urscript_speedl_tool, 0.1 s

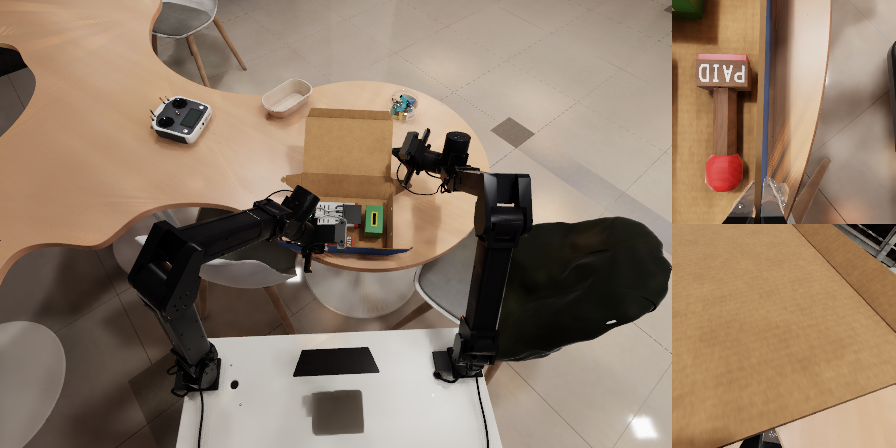R 169 752 713, -83 21 51, 41 -40 82, 0. L -28 820 439, 43 89 17, -6 21 -98, 2. Camera 875, 0 85 53, 100 -1 0

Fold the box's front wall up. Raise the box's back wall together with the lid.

speedl(in_tool([0.080, -0.060, -0.048, -0.08, 0.12, -0.33]), a=5) # right
rq_move(255) # right
speedl(in_tool([-0.001, -0.036, -0.003, -0.59, 0.04, -0.25]), a=5) # left
rq_move(255) # left
